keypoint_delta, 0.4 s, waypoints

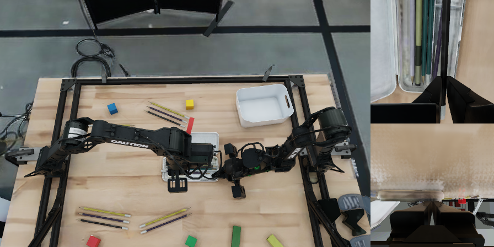R 101 1015 268, -86 49 -10, 11 0 -99, 0. L -31 946 277, 3 100 3, 5 3 -100, 5. Camera 1035, 0 91 42, 100 1 0

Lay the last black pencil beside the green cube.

R501501500504505501504505501 L496472471517499502518500492
